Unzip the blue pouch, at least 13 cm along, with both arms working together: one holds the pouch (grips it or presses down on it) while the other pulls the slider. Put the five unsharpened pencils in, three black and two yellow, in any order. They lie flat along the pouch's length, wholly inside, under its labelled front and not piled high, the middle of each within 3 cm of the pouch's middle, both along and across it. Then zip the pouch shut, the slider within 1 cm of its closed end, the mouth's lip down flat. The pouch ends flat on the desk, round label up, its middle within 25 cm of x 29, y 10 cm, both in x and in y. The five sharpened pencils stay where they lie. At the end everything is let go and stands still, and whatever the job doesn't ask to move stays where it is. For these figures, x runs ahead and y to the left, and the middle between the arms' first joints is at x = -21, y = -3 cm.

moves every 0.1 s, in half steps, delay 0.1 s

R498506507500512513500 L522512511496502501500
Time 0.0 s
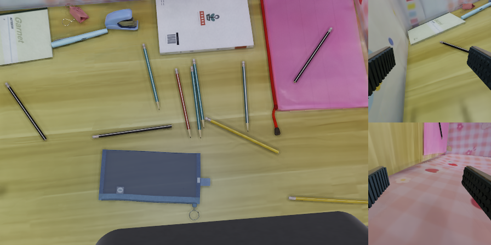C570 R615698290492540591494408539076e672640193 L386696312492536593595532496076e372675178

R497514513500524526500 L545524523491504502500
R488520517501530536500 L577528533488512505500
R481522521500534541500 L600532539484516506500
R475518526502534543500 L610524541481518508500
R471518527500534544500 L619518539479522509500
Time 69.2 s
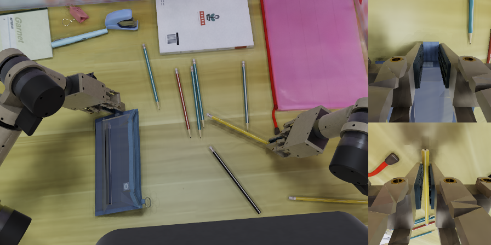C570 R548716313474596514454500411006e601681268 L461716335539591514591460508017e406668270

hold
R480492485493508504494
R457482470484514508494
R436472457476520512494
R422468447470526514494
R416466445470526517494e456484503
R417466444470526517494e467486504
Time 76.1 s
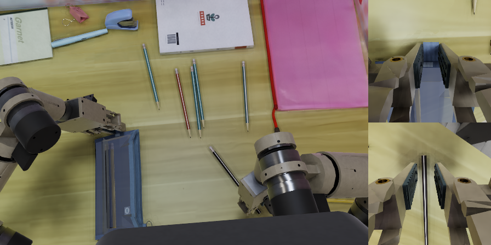C570 R537717280508599489417500444020e587667281 L462716323539591514591460508016e405675262

R503520500
R500516500
R500510500
R502508499
R502506499
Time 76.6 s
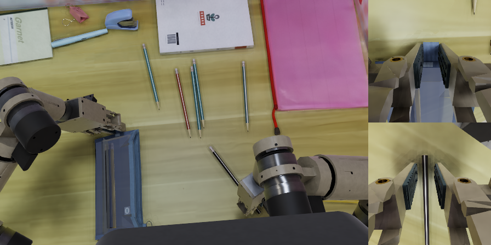C570 R538722280508599489417500444020e588669280 L462716323539591514591460508016e405675262

Re497508490
R500502500e497508490
R499502498500500500481
R500500500500500500481
R500500500500500500491
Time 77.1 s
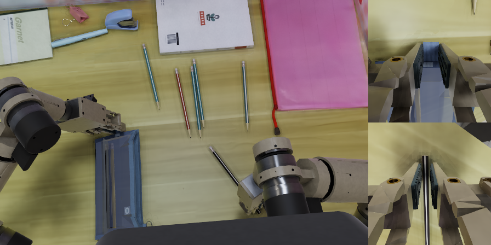C570 R538722280508599489417500444008e588670279 L462716323539591514591460508017e405675262

R501500502500500500495
R500500500500500500495
R500500500500500500495
R500492500
R500484500
R500474500
R500464500
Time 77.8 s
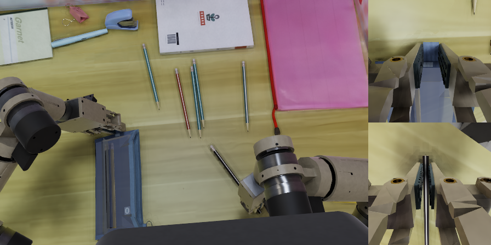C570 R538720280508599489417501444006e588669279 L462716323539591514591460508017e405675262

R498478501
R498496501
hold
hold
R475486492489502509494
R451474481478504518494
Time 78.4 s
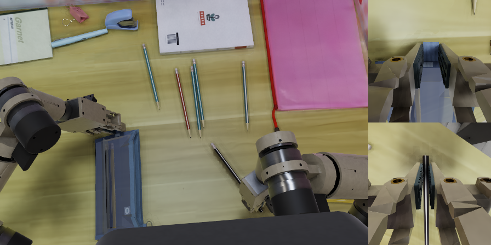C570 R537715279507599487417498444006e586668280 L462716323539591514591460508016e405675262

R429460474471504527494
R412450469463504533494
R409448469460506533494
R409448469460506533494
R415456472463504533494
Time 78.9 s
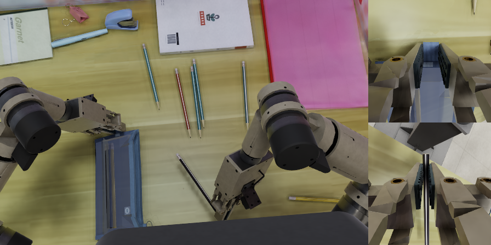C570 R515703271478587456421458456006e582665281 L462716323539591514591460508017e405675262

R420462476465504529494
R434490490481508518494
R447516502496510511494e497502497
R451526504498510510494e502500499
R452530508498510507494
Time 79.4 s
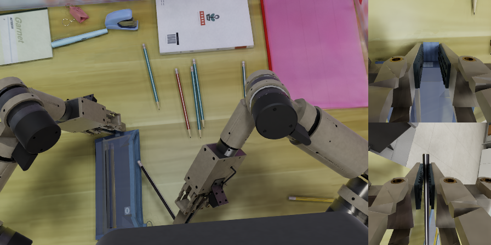C570 R495700268458570442430434472006e578664280 L462716323539591514591460508017e405675262

R451528507498508507494
R450526505501506507494
R461520522501508507494
R469512538499508506495e494478518
R478508536500506503495e495474522
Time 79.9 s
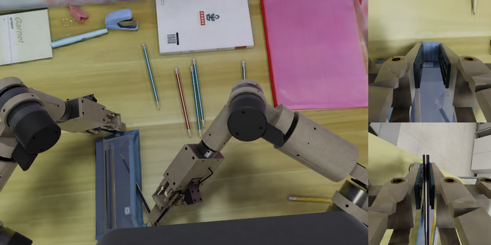C570 R483706272448566446433429478006e575663278 L462716323539591514591460508017e405675262

R487506531501504502495
R494502515
hold
hold
hold
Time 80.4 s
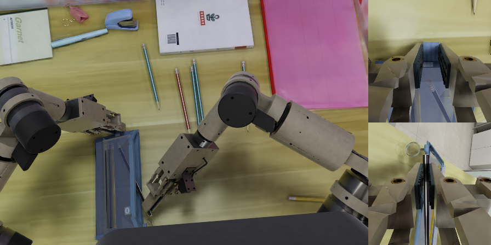C570 R480707277446566447433429480006e574659281 L462716323539591514591460508017e405675262

R500500500501500502514
R500500500501500502511
R500502500500500500508
hold
hold
hold
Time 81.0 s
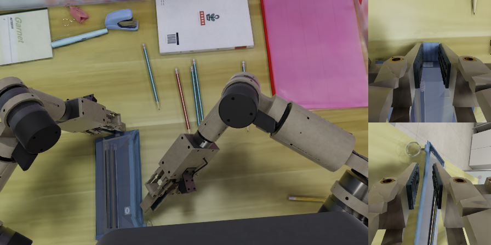C570 R480708277446565447433428480016e574659281 L462716323539591514591460508017e405675262

R500500500
R501498502
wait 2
R506492508
R514482514
R528470524e529490528
R537462532e537486535
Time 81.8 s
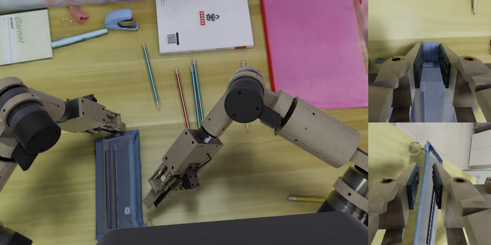C570 R483704280446565447434428479016e577660282 L462716323539591514591460508017e405675262

R551480527495522488505
R561496514491542479500
R569508505489546478500
R572514502488550476500
R574516501487552475500
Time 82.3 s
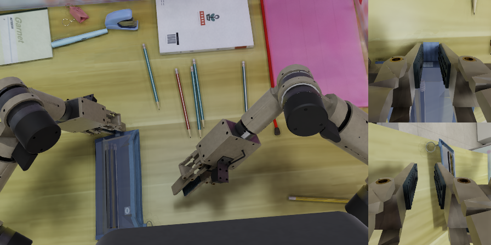C570 R498701284442571460421439507019e594668283 L462716323539591514591460508017e405675262

R574516501488552473500e539546457
R574514501488552473500e528540456
R570514497486552477500
R572514500488552476506
R574514501487552475506
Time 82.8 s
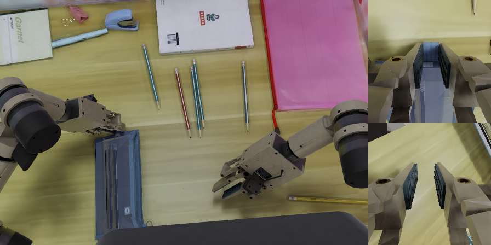C570 R519706285446582481425464555020e605678274 L462716323539591514591460508017e405675262

R571514501487550475509
R572514500490550475506
R572512500490552475508e487516469
R572512500487552475506e476516468
R568512498488552476509
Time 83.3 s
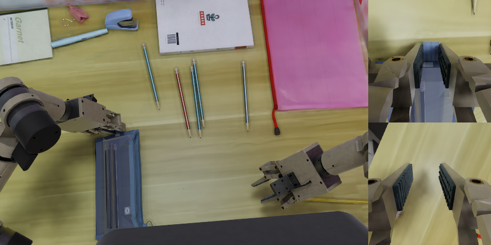C570 R541710285463593494457488589032e606683267 L462716323539591514591460508017e405675262

R570512499488552476506
R567512499488548476508
R564512499489546478505e454510463
R544508500493534485505e450510461
R520506493494518492500
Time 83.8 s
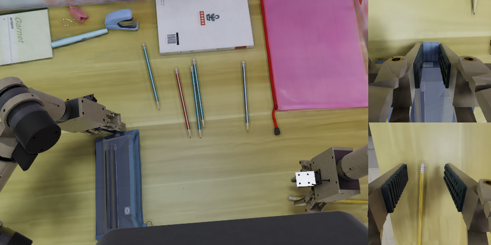C570 R560713286483599497501503600042e600685260 L462716323539591514591460508017e405675262

R512502498496508495500
Re491500495
Re492500494
hold
hold
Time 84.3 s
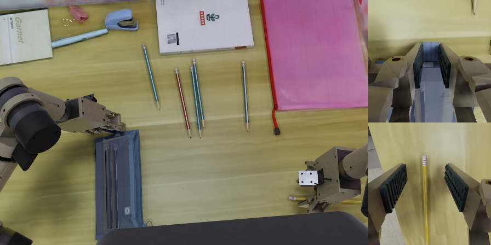C570 R562713285486599496507505600043e597685258 L462716323539591514591460508017e405675262

hold
R500508497500500500472
R499516496500500500472
R498522494500498500481
R499524493e485510460
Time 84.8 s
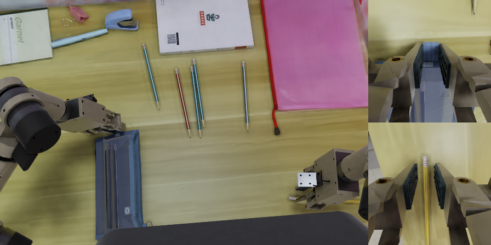C570 R561716285485599496507505600018e598686256 L462716323539591514591460508017e405675262

R502524496e478508458
R496522495
R500514497
R502510499
R500508500e490502485
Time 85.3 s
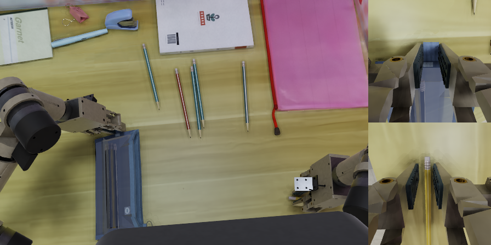C570 R561721284485599496507505600016e597688250 L462716323539591514591460508017e405675262

R502506499e484500484
hold
R500502500
R500500500500500500484
R500500500500500500484
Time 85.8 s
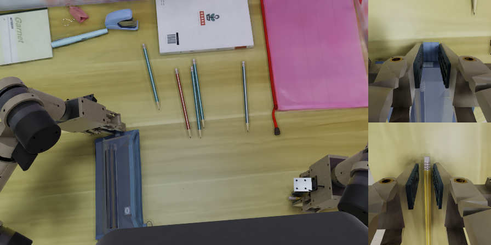C570 R561722284486599496507505600012e595688248 L462716323539591514591460508017e405675262

R500500500500500500493
R500500500500500500494
R500500500500500500495
R500500500500500500494
R500492500
R500484500
R498474501
R498464501
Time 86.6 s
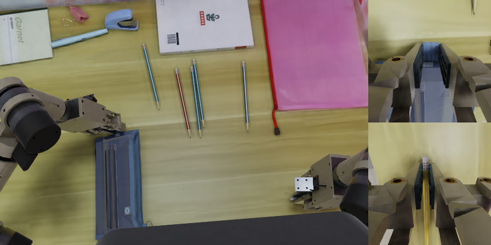C570 R562720284486599495506506600006e594687249 L462716323539591514591460508017e405675262

R498478501
R498496501e487498497
Re491498495
hold
hold
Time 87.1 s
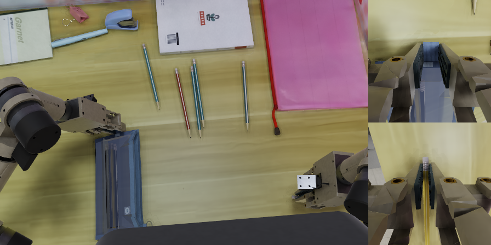C570 R561716284486599496507505600006e590686251 L462716323539591514591460508017e405675262

hold
R483494496502484506494
R467488491504468515494
R454484489505458519495
R446482488506448523495
R444482486506446523494e529500528
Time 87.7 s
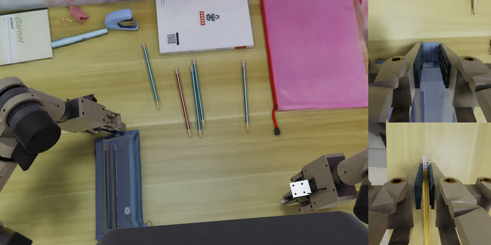C570 R553713282475597493479501598006e591686252 L462716323539591514591460508017e405675262

R446482485506448523494e535498536
R447482487506448523494
R447482487508446522495
R447482487508446522494
R446480485506446523494e521486545
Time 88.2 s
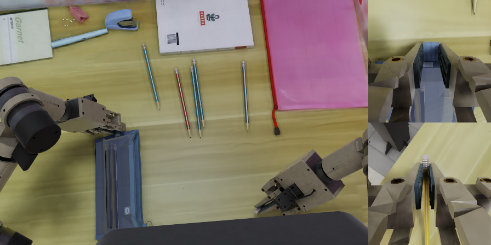C570 R537708277460590481433485573006e595684259 L462716323539591514591460508017e405675262

R444480486508446525495e520482549
R449484488508446522495
R446482485506446523495
R444480486506448523495
R444480486506448523494
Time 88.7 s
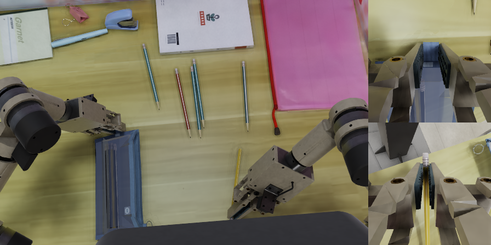C570 R521703272454581463412463528006e594679270 L462716323539591514591460508017e405675262

R446480485506446523495e476462543
R446480485508446525495e470456546
R447482489508446525495
R450486490507454520495
R454490491505460519495
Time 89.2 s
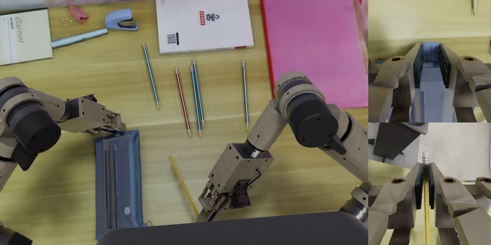C570 R506698268460573445421442480006e585669279 L462716323539591514591460508017e405675262

R453506497503482513495
R450520505499506508495
R450526505498510510495
R451528504499508508495e497500497
R451528504498508507496e493494501
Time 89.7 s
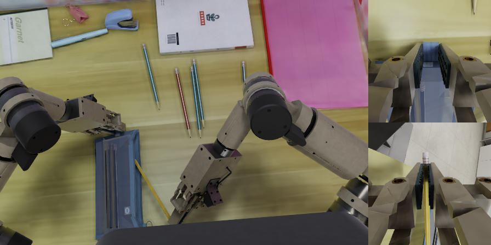C570 R492701268456569443430433474005e578664279 L462716323539591514591460508017e405675262

R454528510499508506496
R461520522502508506496
R468514537502510506496
R477508535502510506496
R486504527503508503496
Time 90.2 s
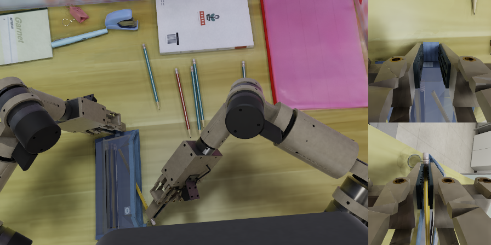C570 R481707274446566448432429480005e576662279 L462716323539591514591460508017e405675262

R494502515e505490512
Re506492511
hold
hold
hold
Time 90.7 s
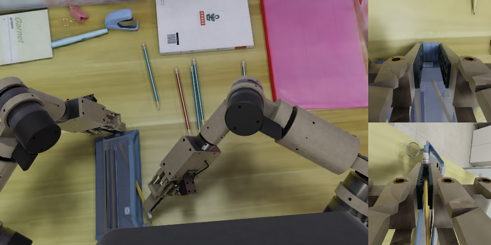C570 R480707277445566450432429481004e576661281 L462716323539591514591460508017e405675262

R500500500500500500514
R500500500500500500513
R500500500500500500509
hold
hold
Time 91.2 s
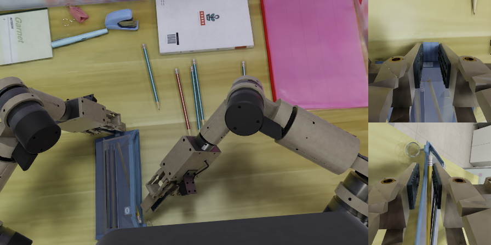C570 R480707277445566450432429481015e576661281 L462716323539591514591460508017e405675262

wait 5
R501498502
R508492506
R512486511
R518476519e520486525
R526468525e524484529
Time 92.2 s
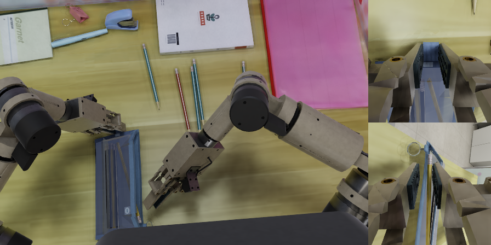C570 R482705279444566449433429481015e578661282 L462716323539591514591460508017e405675263

R521482522506496501505 L499496514
R509492511511492504505 L497490528
R505498503525482508505 L496492548
R503502503536474512500 L494498562
R501506502543470514500 L496502542
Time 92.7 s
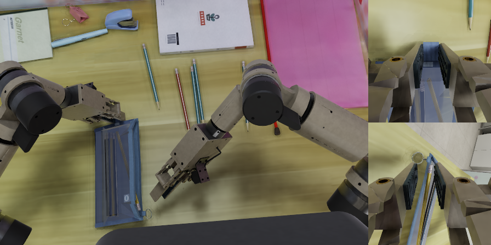C570 R486701282446571454439430464020e581659286 L461715331539591513591460508017e405671267

R499510498546468514500 L498508520
R497512497546468514505 L499506508
R496512495547468516505
R496514495546466514511
R496516495547466513509e503526479
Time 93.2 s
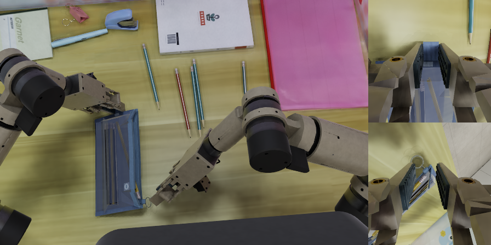C570 R485704282447580472466450420025e584662285 L461716335539591514591460508017e406668270

R493514495547468513513e507532474
R492514491544468515509
R495514494543468514512
R496514495540470511508
R497510497528480508508
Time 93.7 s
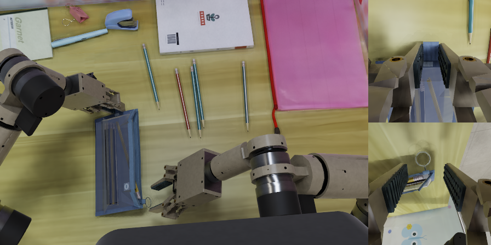C570 R483708281442581491500489401043e587668280 L461716335539591514591460508017e406668270

R500506497518488506500e507520481
R502502499510494502500e502514483
hold
hold
hold
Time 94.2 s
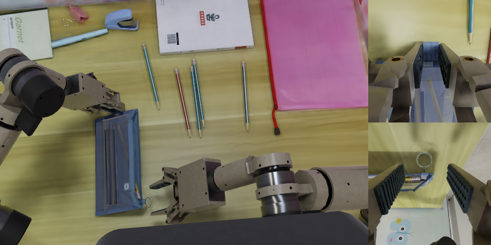C570 R483709281440580496508500400048e589671278 L461716335539591514591460508017e406668270

R500496503488512502500
R499492506476524502500
R501490507466532503500
R502488509460540505500
R500486510460542505500
R500486510460540505500
